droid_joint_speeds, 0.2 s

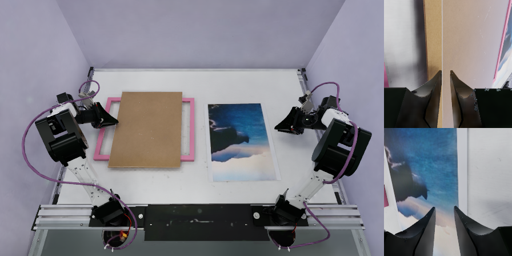R joints -28 107 68 -38 -49 -10, 354 -354 74, 49 59 -64, 0 -73 -68, 23. L joints 29 121 81 -40 56 8, 401 372 53, 49 -66 -56, 2 -64 77, 10. Camera -156 28 934, 51 0 -86, 0 -100 0

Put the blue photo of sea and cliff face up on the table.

[0.00, 0.00, 0.00, 0.00, 0.00, 0.00, 0.75, 0.01, 0.00, 0.04, -0.06, -0.02, 0.02, 0.79]
